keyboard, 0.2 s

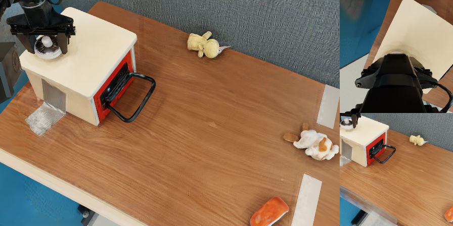R -199 505 456, -1 100 0, 100 1 0, 46. Camera 629, 0 84 54, 100 0 0

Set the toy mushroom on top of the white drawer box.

> x46
